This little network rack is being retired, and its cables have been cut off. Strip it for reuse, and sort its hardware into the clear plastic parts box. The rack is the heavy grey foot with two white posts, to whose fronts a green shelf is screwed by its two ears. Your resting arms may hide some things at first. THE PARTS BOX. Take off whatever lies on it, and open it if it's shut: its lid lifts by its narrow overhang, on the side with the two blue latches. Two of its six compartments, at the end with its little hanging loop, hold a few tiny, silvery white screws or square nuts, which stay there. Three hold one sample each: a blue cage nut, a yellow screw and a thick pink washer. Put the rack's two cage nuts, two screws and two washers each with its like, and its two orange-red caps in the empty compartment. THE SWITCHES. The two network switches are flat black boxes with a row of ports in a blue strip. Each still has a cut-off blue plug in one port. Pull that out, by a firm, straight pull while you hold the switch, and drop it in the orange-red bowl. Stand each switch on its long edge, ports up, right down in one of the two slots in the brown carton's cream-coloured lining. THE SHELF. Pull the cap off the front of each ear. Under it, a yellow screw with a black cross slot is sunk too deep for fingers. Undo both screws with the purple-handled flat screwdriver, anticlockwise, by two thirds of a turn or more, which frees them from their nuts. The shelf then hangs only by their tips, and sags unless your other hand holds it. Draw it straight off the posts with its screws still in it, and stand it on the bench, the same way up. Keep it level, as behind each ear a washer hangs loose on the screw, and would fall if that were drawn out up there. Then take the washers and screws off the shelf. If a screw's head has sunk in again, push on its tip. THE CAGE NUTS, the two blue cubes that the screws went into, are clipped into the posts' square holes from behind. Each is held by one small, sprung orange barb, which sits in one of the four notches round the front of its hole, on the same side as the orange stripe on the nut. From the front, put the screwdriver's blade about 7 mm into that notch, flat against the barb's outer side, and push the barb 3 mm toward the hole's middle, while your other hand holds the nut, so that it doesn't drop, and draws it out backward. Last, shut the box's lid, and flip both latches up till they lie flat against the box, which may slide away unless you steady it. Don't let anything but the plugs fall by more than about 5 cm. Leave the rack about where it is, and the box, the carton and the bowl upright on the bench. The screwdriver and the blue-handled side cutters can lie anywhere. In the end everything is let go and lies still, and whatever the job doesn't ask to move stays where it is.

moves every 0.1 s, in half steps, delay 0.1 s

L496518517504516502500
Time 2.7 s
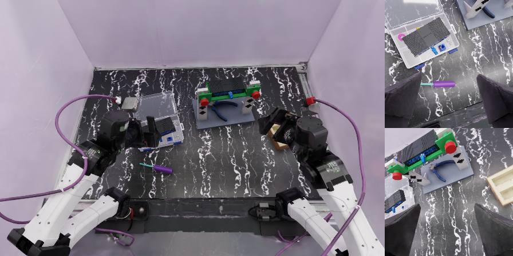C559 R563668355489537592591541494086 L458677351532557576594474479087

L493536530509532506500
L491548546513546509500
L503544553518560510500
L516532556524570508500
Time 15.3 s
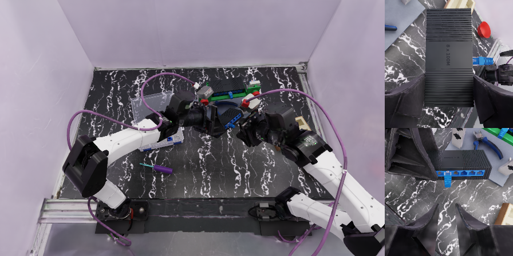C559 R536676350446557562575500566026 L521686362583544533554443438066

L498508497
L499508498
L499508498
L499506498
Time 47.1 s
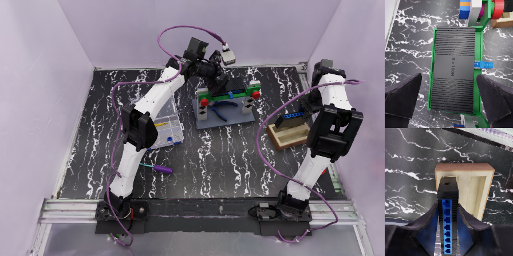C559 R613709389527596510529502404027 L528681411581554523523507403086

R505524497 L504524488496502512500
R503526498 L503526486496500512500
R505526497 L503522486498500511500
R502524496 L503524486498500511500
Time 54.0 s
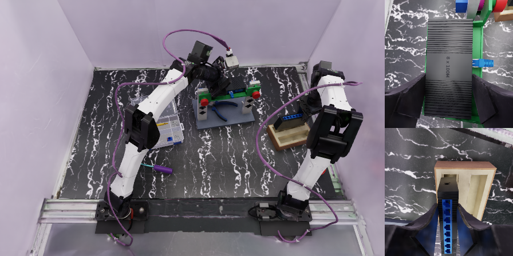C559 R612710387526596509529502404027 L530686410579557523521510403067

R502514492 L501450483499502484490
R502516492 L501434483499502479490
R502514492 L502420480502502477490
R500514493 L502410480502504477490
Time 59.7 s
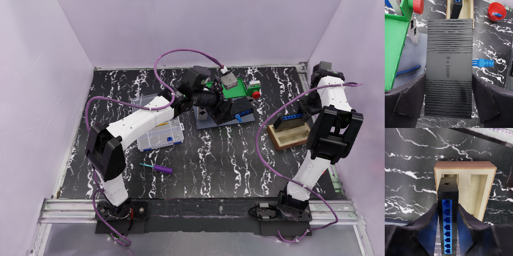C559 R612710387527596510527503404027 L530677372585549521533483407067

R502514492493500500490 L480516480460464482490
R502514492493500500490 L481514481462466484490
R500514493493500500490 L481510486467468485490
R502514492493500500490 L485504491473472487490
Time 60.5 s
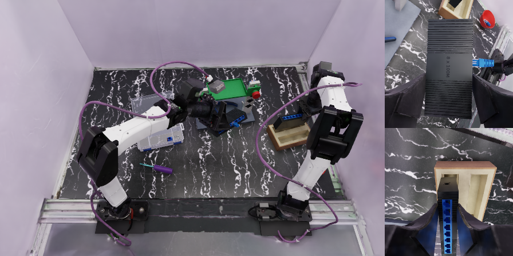C559 R612710387527596510527503404027 L526685365583551523550451429067

R502514492493500500490 L487502499487482491490
R502514492493500500490 L487500499487482491490
R502514492493500500490 L488498500493486493490
R502514492493500500490 L490492504498490494490
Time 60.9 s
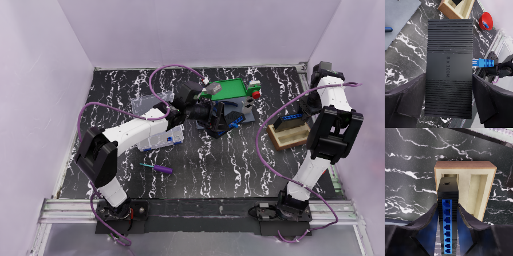C559 R612710387527596510527503404027 L524687364582552523553444437067

R502514492493500500490 L492488505504492495490
R502514492493500500490 L494488506506494494490
R502514492493500500490 L493490504507494496490
R502514492493500500490 L493490504507494496490
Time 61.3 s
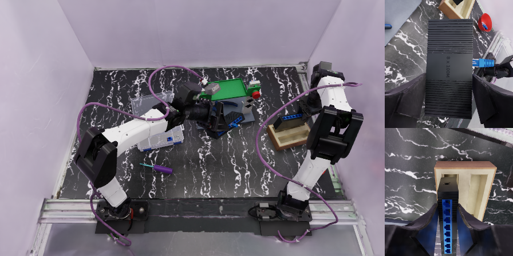C559 R612710387527596510527503404027 L524687364582551524554442439067

R500514493493500500490 L493492504505494497490
R500514493493500500490 L497492507
R502514492493500500490 L499496506
R502514492493500500490 L499504503
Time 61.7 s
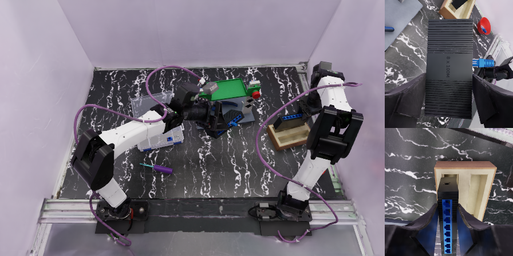C559 R612710387527596510527503404027 L524685364583549527554443438067

R502514492493500500490 L500506500
R502514492493500500490 L499506498
R502514492493500500490 L501504497
R502514492493500500490 L501504497
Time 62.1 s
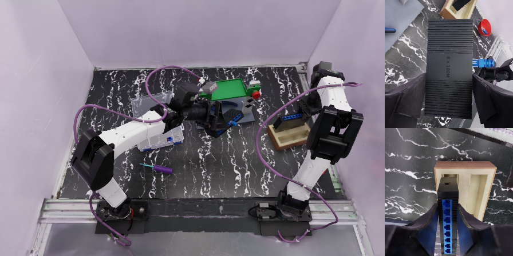C559 R612710387527596510527503404027 L523686365583549528554443439067

R500514493493500500490 L501504497
R502514492493500500490
R502514492493500500490
R502514492493500500490
R500514493493500500490
R502510492496500500490
R502506489498500501490
R503502486501500502490
R500500486504500502490
R500498486505500504490
R502498485506500506490
R501498483506500506490
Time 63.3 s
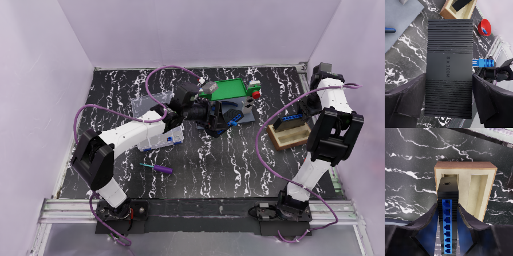C559 R612710387528595513527505404027 L523686365583549528554443439067

R503498482505500508490
R503498482505498508490
R504498483505498508490
R503498482507498507490
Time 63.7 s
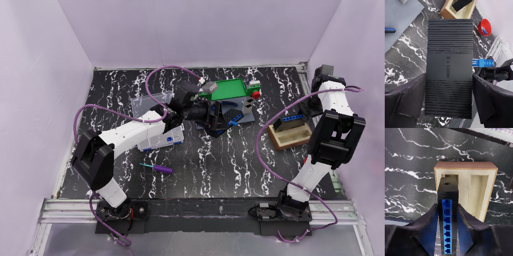C559 R612711386526595517526510404027 L523686365583549528554443439067

R503498482506496506490
R501500483503496505490
R501500483502496506490
R502500485499496506490
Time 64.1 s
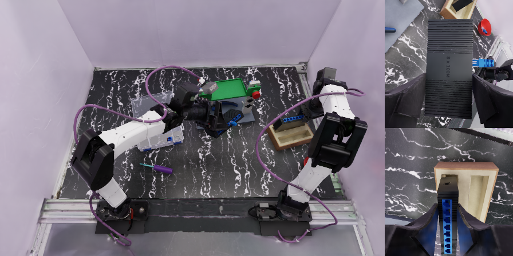C559 R612711386525594521525514404027 L523686365583549528555443439067

R502502485499496506490
R500502486498496504490
R500502486498496504490
R500502486498496504490
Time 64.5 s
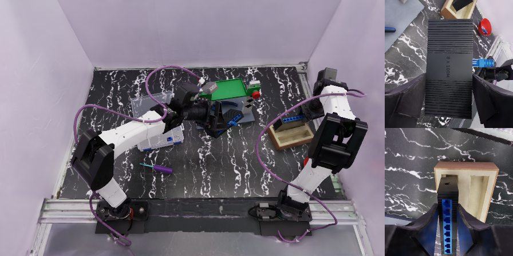C559 R612711386525594522525515404027 L523686365583549528555443439067

R500502486498496504490
R500502486498496504490
R500502486496496505490
R500502486495496503490
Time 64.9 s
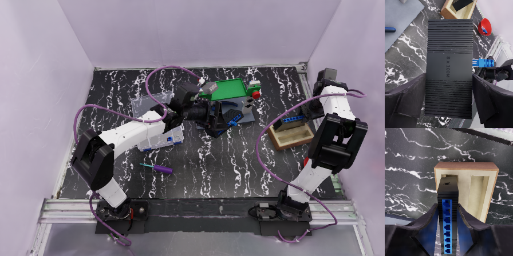C559 R612711386525594522525516404027 L523686365583549528555443439067

R500502486495496503490
R500502486495496503490
R500502486495496503490
R500502488495496503490
R500502488
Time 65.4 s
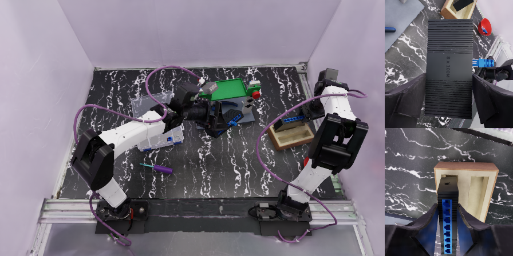C559 R612711385524595522526516405027 L523686365583549528555443439067

R499500491
R497500492
R498492501
R498492501
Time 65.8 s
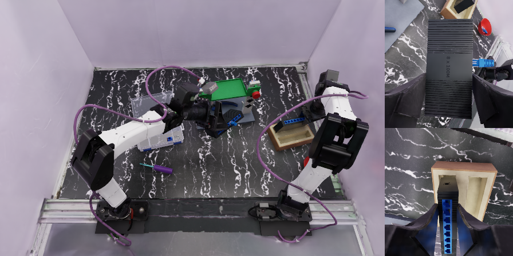C559 R613712384523595521526514405027 L523686365583549528555443439067

R498492501
R498492501
R498492501
R498492501
R499492503
R499492506
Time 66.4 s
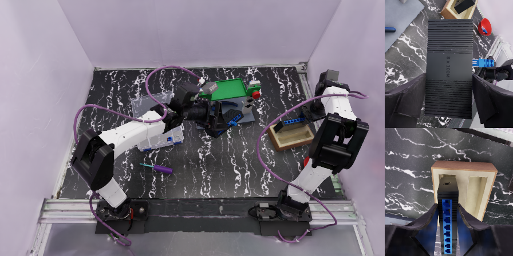C559 R612712383523595520526513404027 L523686365583549528555443439067

R500494507
R500494507
R501496509
R501496509
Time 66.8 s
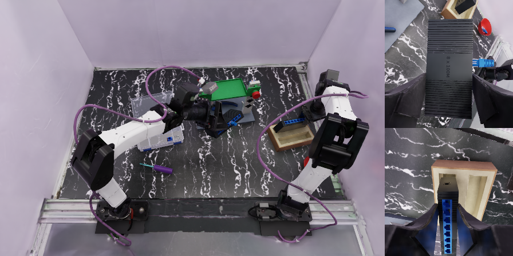C559 R612712383522596519526513404027 L523686365583549528555443439067

R503498508
R502502506501502497490
R503504508498504497490
R503506505498506497490
R504508507495506496490
R503510505492506495490
R504510507492504495490
R503510505491504496490
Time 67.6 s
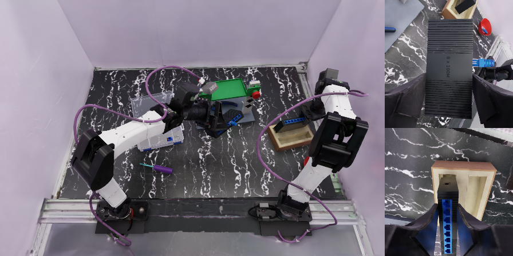C559 R613712383523596517526510404027 L523686365583549528555443439067

R502510503491504496490
R502508503491504496490
R502510503491504496490
R502510503491504496490
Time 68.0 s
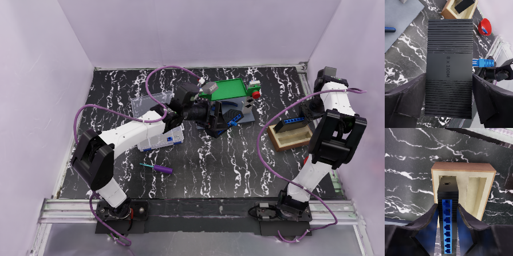C559 R613712384524596513526506404027 L523686365583549528555443439067

R504510502492504495490
R503508501495504496490
R502508499498504497490
R502506499498504497490
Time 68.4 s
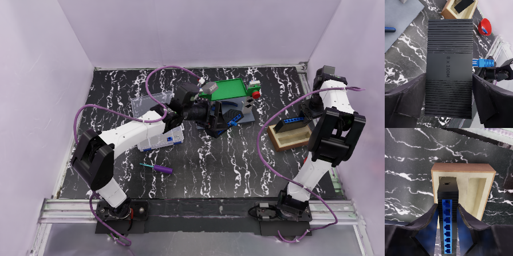C559 R613712385525596511526504404027 L523686365583549528555443439067

R502506499
R502506499
R502506499
R502506499
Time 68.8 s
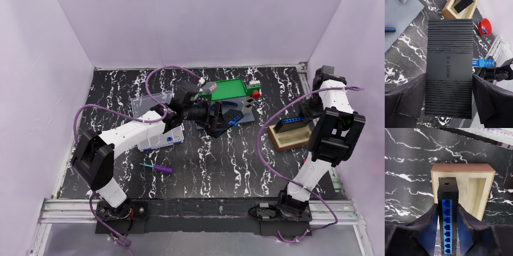C559 R613712385526596510525503403027 L523686365583549528555443439067

R500506500
R500504500
hold
hold
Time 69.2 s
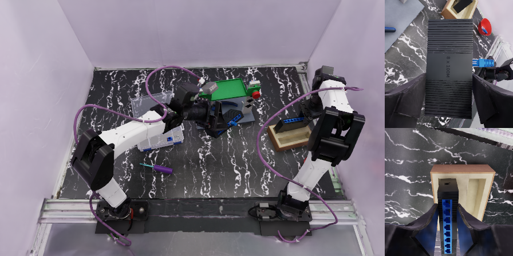C559 R613713385527596509524502403027 L523686365583549528555443439067

hold
R501504502499500498490
R505506504500502496490
R505510504500502493490
R506512506501502490490
R504514502501502487490
R501518502503502486490
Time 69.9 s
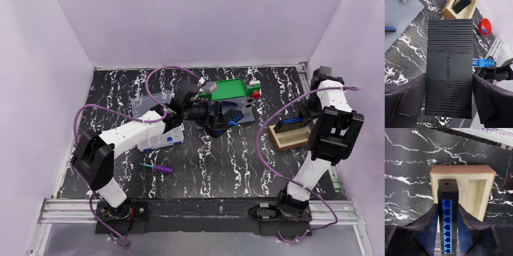C559 R613714385529595508525501403027 L523686365583549528555443439067

R500518500505502482490
R498516501509502480490
R500502504508502483490
R499492506511500484490
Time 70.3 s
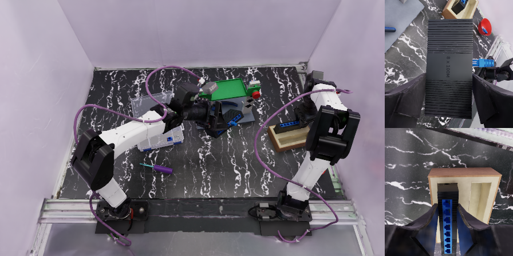C559 R612719384535593507524498403027 L523686365583549528555443439067

R499496506510500486490
R499498503510500486490
R499504503510500489490
R499510503506500491490
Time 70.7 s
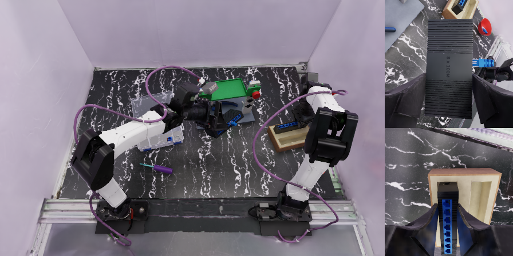C559 R612720384541591509524499403027 L523686365583549528555443439067

R498512504506500491490
R498512504505500492490
R498512504
R498512504
